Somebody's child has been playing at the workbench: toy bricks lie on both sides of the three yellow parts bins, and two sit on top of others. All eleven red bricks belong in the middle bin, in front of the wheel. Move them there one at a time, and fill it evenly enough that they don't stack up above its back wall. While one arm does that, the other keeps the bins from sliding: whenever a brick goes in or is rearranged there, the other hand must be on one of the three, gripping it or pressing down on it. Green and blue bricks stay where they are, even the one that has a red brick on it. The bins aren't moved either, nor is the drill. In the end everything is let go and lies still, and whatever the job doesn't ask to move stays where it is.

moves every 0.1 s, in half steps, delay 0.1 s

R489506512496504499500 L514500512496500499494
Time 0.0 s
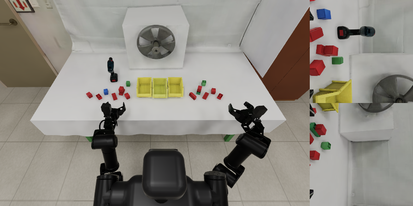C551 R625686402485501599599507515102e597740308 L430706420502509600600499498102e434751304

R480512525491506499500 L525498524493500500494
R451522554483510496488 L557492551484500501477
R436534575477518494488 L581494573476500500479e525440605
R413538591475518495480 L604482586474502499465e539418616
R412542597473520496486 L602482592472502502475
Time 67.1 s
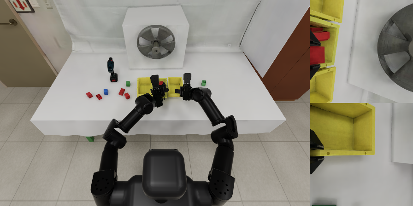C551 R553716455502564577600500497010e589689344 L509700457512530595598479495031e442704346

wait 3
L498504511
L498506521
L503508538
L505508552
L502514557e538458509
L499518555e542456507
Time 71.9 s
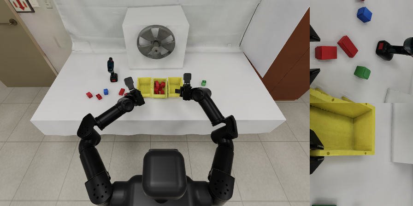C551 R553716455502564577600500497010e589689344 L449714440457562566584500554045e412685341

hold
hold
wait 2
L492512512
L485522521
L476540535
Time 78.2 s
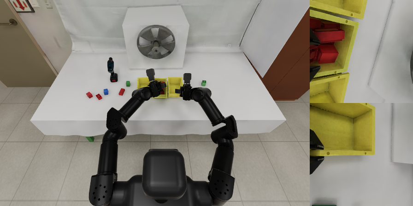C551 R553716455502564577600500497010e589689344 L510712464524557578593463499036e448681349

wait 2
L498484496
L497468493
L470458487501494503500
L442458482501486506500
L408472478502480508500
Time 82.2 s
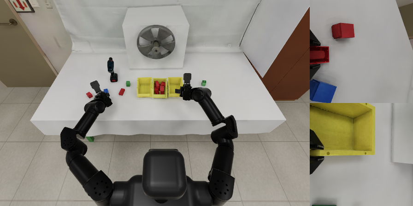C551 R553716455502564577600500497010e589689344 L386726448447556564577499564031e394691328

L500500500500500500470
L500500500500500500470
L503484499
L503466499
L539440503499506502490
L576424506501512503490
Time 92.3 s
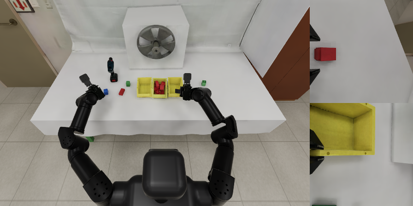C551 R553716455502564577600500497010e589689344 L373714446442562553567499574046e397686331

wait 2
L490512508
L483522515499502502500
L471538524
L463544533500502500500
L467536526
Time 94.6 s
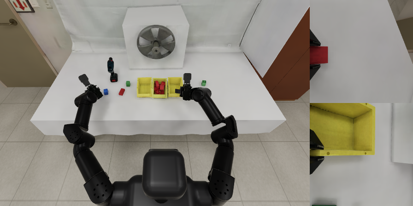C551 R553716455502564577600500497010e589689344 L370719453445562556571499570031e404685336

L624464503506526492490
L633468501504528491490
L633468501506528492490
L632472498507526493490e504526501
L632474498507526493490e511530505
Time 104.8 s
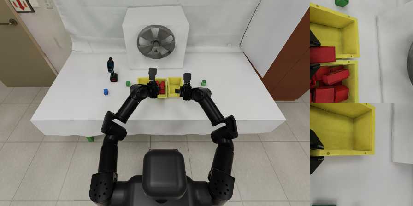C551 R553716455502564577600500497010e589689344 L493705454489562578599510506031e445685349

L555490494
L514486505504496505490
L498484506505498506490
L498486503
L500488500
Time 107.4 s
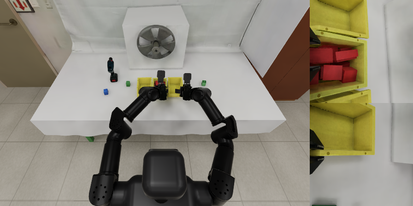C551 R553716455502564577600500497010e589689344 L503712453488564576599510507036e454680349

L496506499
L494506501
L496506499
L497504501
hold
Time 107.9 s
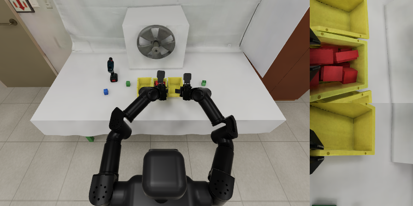C551 R553716455502564577600500497010e589689344 L503712453488564576599510507036e454680349

hold
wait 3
L501486498
L501472496
L494454484509504497510
L488442475516512494510
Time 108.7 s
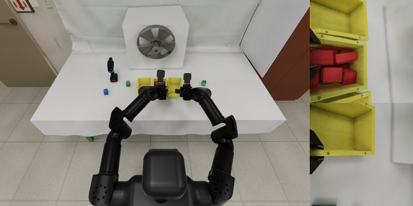C551 R553716455502564577600500497010e589690344 L502709452488564576599511507037e450680348

R500500500500500500521 L471464454530524489532
R500500500500500500521 L461482437540530484528
R499480494514500500517 L459502426535530485527e335572455
R499462487527500499506 L462506428527524489515e372552446
R508448460534500499527 L476500450517514492509
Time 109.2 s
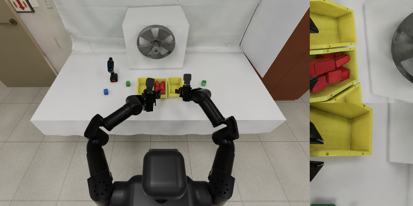C551 R552714454503559581600500496029e593692342 L493702440510541591599502489074e419692343

R515440435539498500526 L484504467508506496500
R524458422537498499540 L494496484505504496500
R527478419536500498528 L499496494
R519492438521500498519e550536442 L498496499
R512498457507498500507e527520465 L500494500
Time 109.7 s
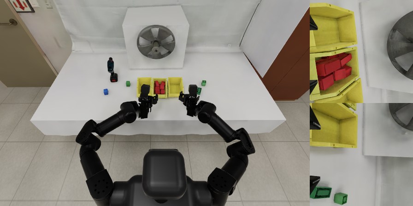C551 R557705438504531595600500496076e611703327 L490703434515535592599500483080e409696338

R506490480 L500494500
R503494495 L500494500
R498494499
R500496500
R497496501
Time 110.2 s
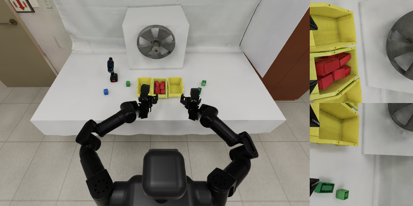C551 R559705434503529596600500497080e614705323 L490703434516534593599500483080e409696338

R499496502
hold
hold
hold
hold
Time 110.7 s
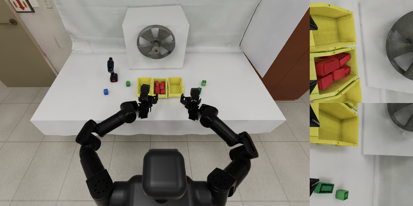C551 R559704434503529596600500497080e614705323 L490702434516534593599500483080e409696338

hold
hold
hold
hold
hold
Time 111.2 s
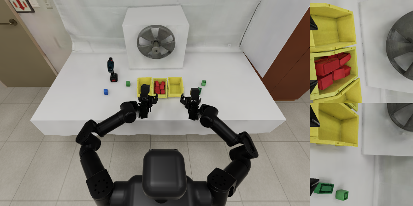C551 R559704434503529596600500497080e614705323 L490702434516534593599500483080e409696338

done
